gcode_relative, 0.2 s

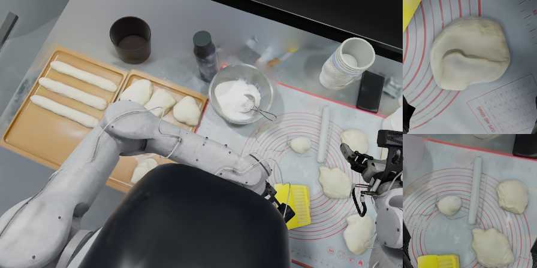R 455 -348 291, 78 21 -59, 25 -97 -2, 120. L 232 -157 83, -16 -31 -94, -88 47 0, 119. Camera 160 -5 1024, 23 9 -97, 36 -93 0

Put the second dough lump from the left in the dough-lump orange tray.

T2 G91 G1 X0.1 Y0.0 Z-0.7 A0.2 B-0.2 C0.0 S119.8
